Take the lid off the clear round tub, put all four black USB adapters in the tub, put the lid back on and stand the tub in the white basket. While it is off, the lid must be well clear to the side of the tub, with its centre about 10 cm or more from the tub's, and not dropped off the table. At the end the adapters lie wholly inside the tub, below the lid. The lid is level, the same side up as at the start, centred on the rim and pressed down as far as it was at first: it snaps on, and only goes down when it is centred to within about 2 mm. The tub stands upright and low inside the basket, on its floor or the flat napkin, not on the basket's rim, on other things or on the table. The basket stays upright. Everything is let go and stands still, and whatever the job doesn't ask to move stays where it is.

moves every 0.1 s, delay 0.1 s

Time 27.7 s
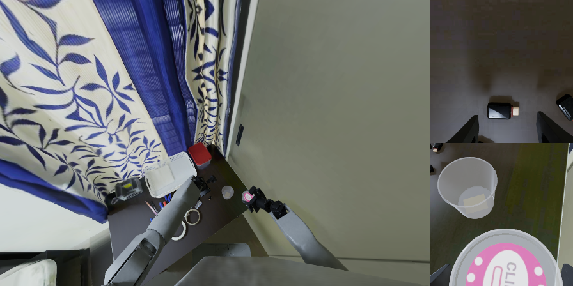C553 R549724316450570551571499571083e608644193 L483747333520597513554500416046e438650233 E500553

L500505501
L500504502
L502505502e509502499
L501506501e510502499
L502507499
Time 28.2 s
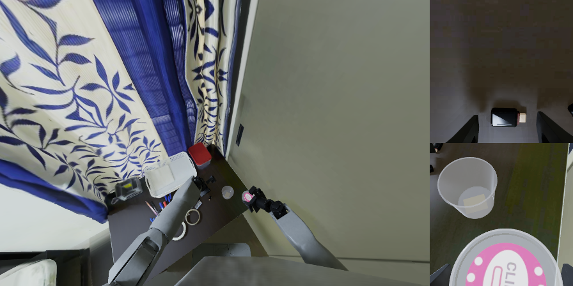C553 R549724316450570551571499571083e608644193 L482750335519597515555502416046e440650234 E500553

L503505497499500499461
L501503497500500500461
L501501499500500500475
L501500498500500499480
L501500499500500499480
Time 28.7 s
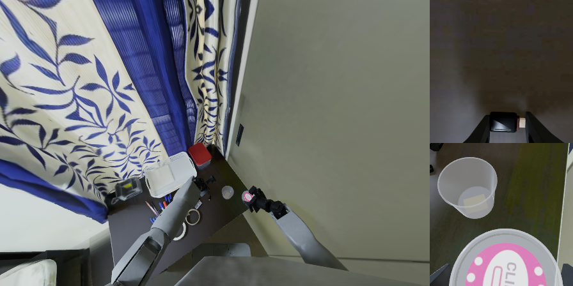C553 R549724316450570551571499571083e608644193 L482751334520597514555501416028e441650234 E500553

L501500499500500499480
L501501498
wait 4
L506480498500503500490
L512459498500506500490
L518446500501509500490
L517446501502509501490
L523463502502508501490
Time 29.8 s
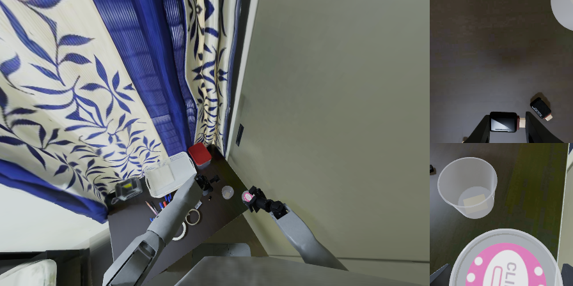C553 R549724316450570551571499571083e608644193 L491735331523597510546499411028e437650232 E500553

L529479501502507500490
L534488499501506500490e518503504
L525492499500504500490e518504501
L530495498500504499490
L533497496500505499490
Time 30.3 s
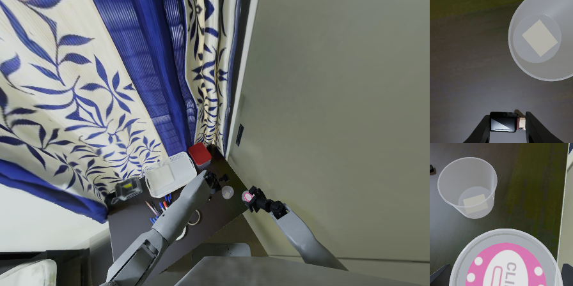C553 R549724316450570551571499571083e608644193 L505728330524597509537500407028e440650233 E500553

L535497497501505500490
L527496500501503500490
L528499502501504499490e524503502
L528505501501505500490e527503503
L526506500500504500490
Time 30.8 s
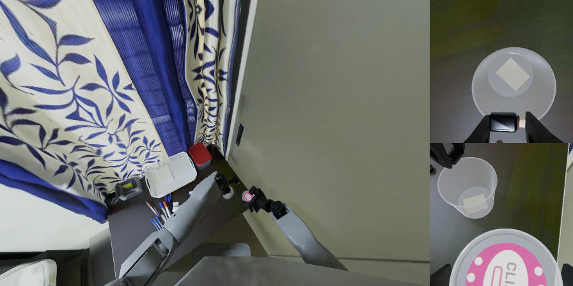C553 R549724316450570551571499571083e608644193 L518729329524597509529501404028e448651234 E500553

L520512497
L506518501
L498519505e515501499
L497510505e511501498
L502507503
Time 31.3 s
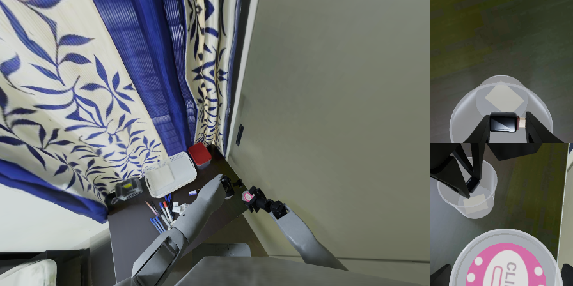C553 R549724316450570551571499571083e608644193 L522737328524597507527500404028e455652235 E500553

L505508499
L502510499
L499509501
L499507502
L499506503
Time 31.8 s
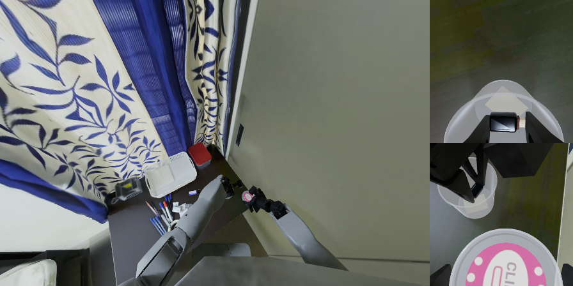C553 R549724316450570551571499571083e608644193 L524741326525597506526499404028e458652235 E500553

L500506503e509500498
L500504503e509500498
L501501502
L502501499
hold
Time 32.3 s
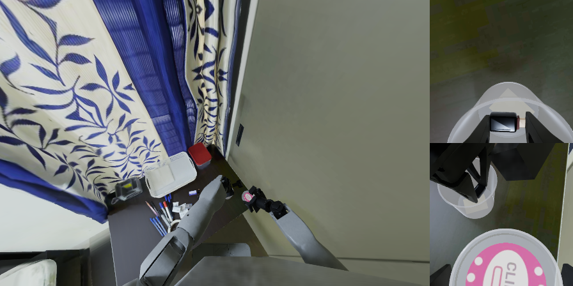C553 R549724316450570551571499571083e608644193 L524742328525597507527500404028e461652235 E500553

hold
hold
hold
L500500501501500500514
L500500501501500500509
L500500500500500500508
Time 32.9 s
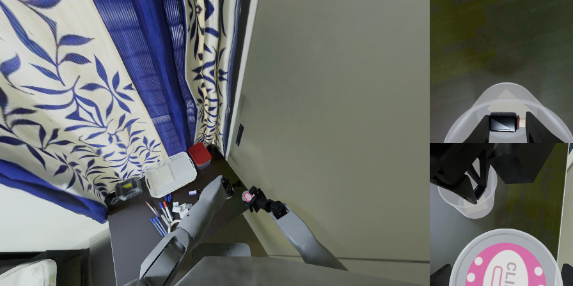C553 R549724316450570551571499571083e608644193 L524743327525596507527500404037e461652234 E500553

hold
hold
hold
L500486500
L500472500
L498464501
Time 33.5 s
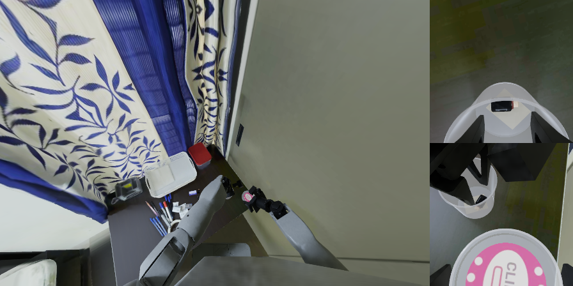C553 R549724316450570551571499571083e608644193 L525738327526596507527499404037e459652234 E500553

L493465502
L478477498501505502510
L466488494500512503510e468498497
L469498497500508503506e479499497
L467502500501507503500
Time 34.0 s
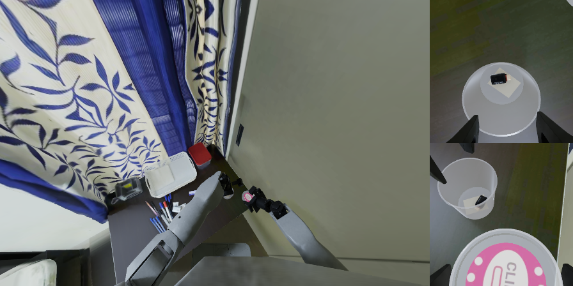C553 R549724316450570551571499571083e608644193 L516727326524597504516500401046e448651233 E500553

L469502495501511503500
L469502493500512503500
L461504497500511504500
L459504499501513504500
L467502501501511503500
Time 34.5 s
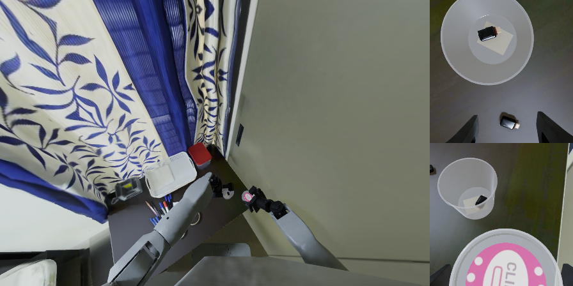C553 R549724316450570551571499571083e608644193 L502729322521598500496500400046e437650233 E500553

L473509500501511503500
L479514499501512503500
L482516499500511503500
L485515501500508503500
L489512504501506502500
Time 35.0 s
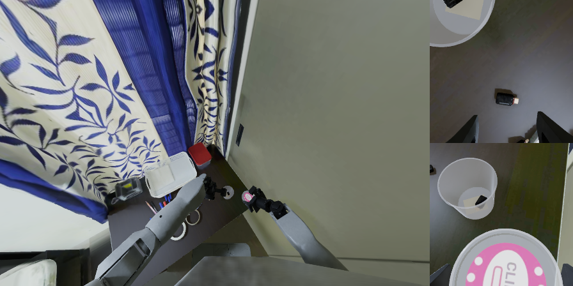C553 R549724316450570551571499571083e608644193 L493736320517599496478499403046e430647235 E500553

L493509504501505501500
L496508502500504501500
L495508502500503501500
L496507503501503501500
L497506504501503501500
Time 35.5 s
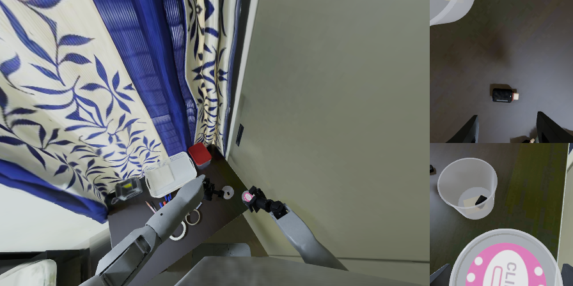C553 R549724316450570551571499571083e608644193 L491740320515599495471500404046e430647236 E500553

L498506502500503501500
L499503503
L499501504
L500499503
L500499503
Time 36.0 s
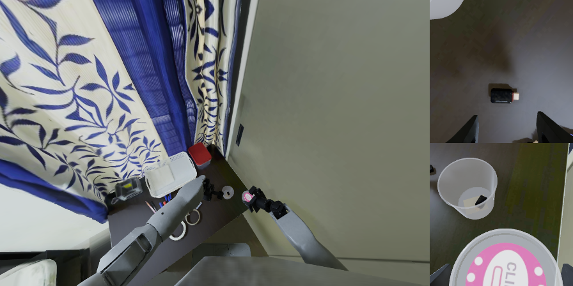C553 R549724316450570551571499571083e608644193 L490742320514599494468499405046e430647237 E500553

L500499502
L500499502
L500499502
L500499502
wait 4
L502508498500501500500
L503514498
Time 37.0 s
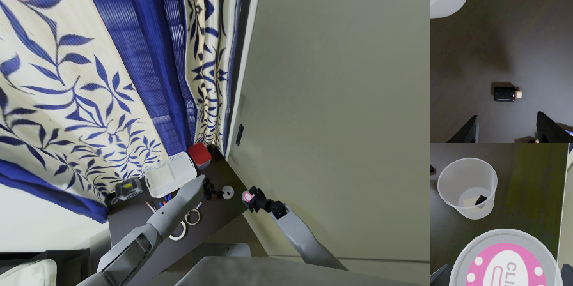C553 R549724316450570551571499571083e608644193 L490743321514599495468500405046e431647238 E500553

L504513496
L504511497
L501510499
L500509500
L500505500
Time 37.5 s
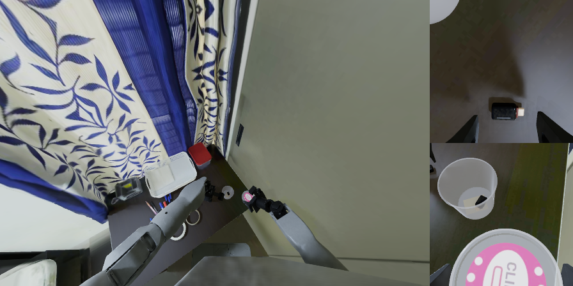C553 R549724316450570551571499571083e608644193 L491748320514599495468500405046e434647238 E500553

L500505500
L500506501
L500508500
L500508499
L501504499500501500461
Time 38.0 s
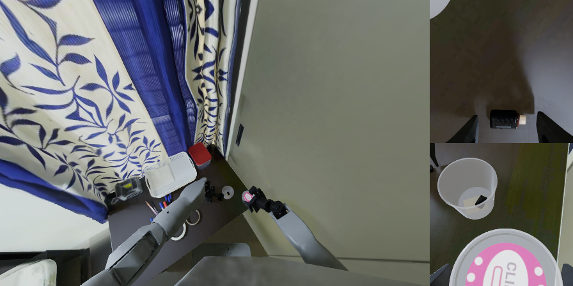C553 R549724316450570551571499571083e608644193 L491751320514599495468500405046e435648239 E500553

L500501500500501500461
L499500501500500500475
L499500501500500500480
L499500501500500500480
L499500501500500500479
hold
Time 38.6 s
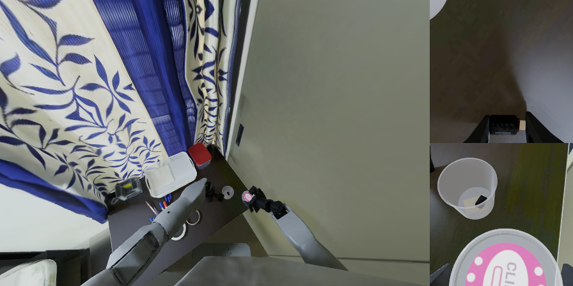C553 R549724316450570551571499571083e608644193 L491752320514599495467500406028e435648239 E500553

hold
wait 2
L501481500500497501490
L503462500500495500490
L509449502501493499490
L510448502501492500490
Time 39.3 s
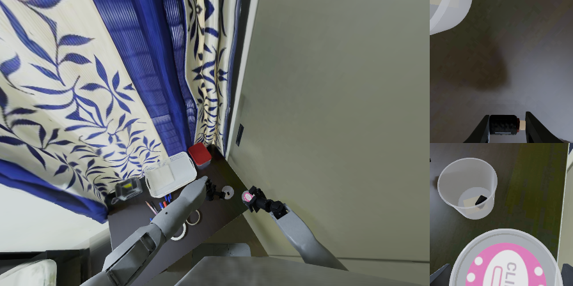C553 R549724316450570551571499571083e608644193 L493739321514599496472500404028e434648238 E500553

L521465501500493500490
L532481502500494500490
L537490502499494500490
L542493502499495499490
L541495507500495499490
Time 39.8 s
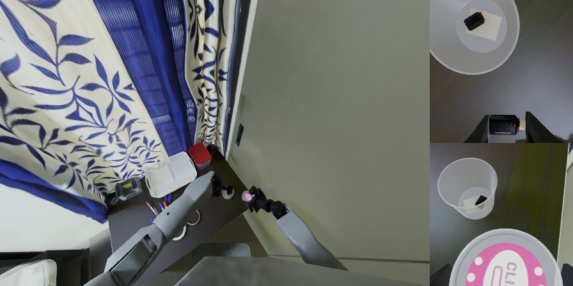C553 R549724316450570551571499571083e608644193 L507729322514599498484500401028e438648238 E500553

L539497508500494500490
L537504507500494500490
L535510505500496499490
L523509501
L511513499
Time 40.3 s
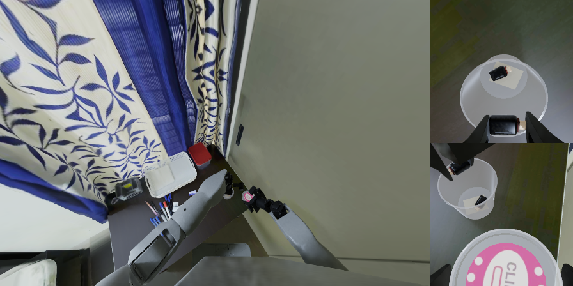C553 R549724316450570551571499571083e608644193 L523731325515599498491500400028e451649242 E500553

L501518501
L499519501
L500511499
L503507500
L503507501
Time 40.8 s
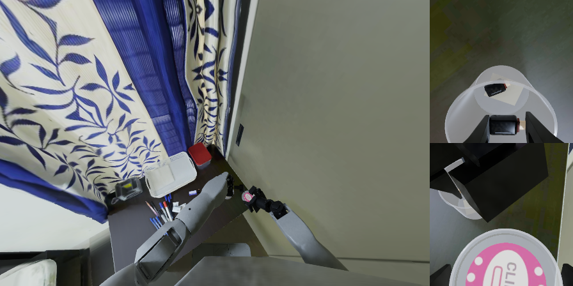C553 R549724316450570551571499571083e608644193 L522738325514599499491500400028e455650242 E500553

L502508500
L501508499
L501507500
L501507500
L502506500
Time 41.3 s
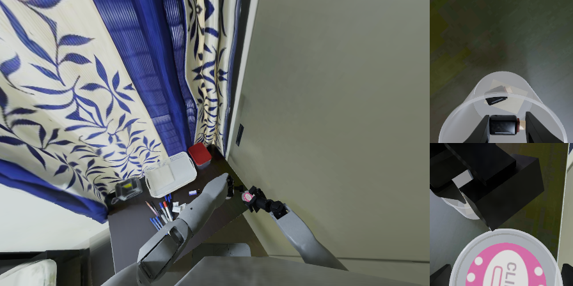C553 R549724316450570551571499571083e608644193 L522742325514599499491500400028e457650243 E500553

L502503500
hold
hold
hold
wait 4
L500500500500499500514
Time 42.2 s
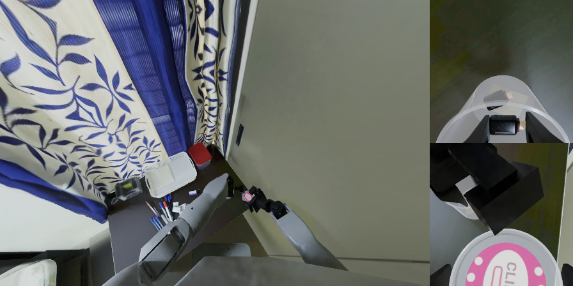C553 R549724316450570551571499571083e608644193 L523743325514599499491500400028e458650243 E500553

L500500500500499500509
L500501500500500500508
hold
hold
hold
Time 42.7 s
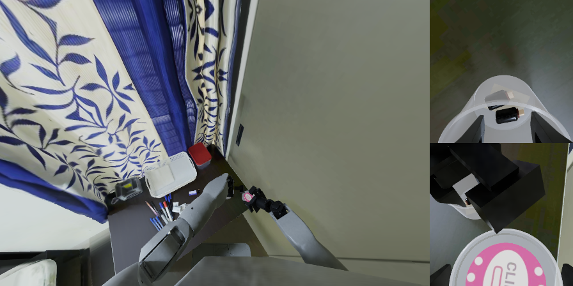C553 R549724316450570551571499571083e608644193 L523743326515599499492500400037e457650243 E500553

L500485500
L499470500
L496461501
L490464501
L477479498501508501500
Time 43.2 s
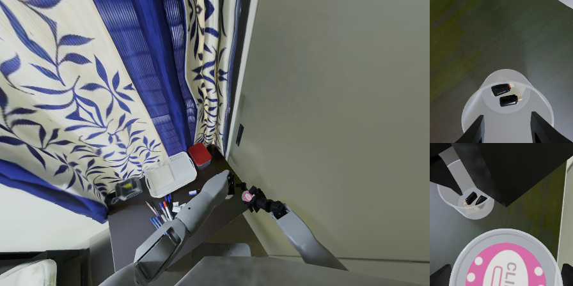C553 R549724316450570551571499571083e608644193 L523729326516599499492500400037e451649243 E500553

L467492496500516501500
L457501495500519502500
L453503498500518502500
L468501501500511501500
L471500500501512501500
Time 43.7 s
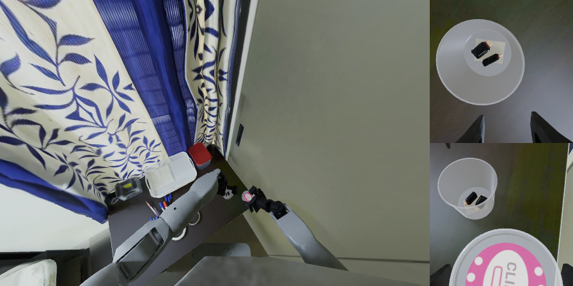C553 R549724316450570551571499571083e608644193 L507728324513599495466500406037e437647243 E500553

L470501497501517500500
L474501497500512501500
L465504500500511502500
L463503499500516501500
L472502500500511501500
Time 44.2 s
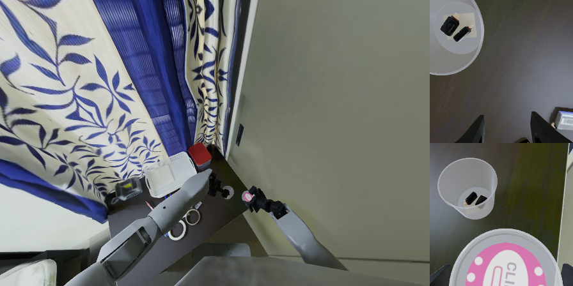C553 R549724316450570551571499571083e608644193 L496729322513599491442500418037e427644244 E500553

L469507499500511502500
L470511497500516501500
L477508498500512500500
L472512500500509502500
L475514500501512501500
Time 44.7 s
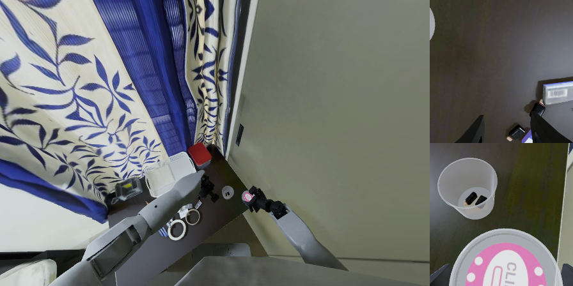C553 R549724316450570551571499571083e608644193 L484733321511599489427500431037e419641245 E500553

L476515500501512501500
L483509499500506501500
L485508501500505501500
L488507501500506501500
L489507500500506501500
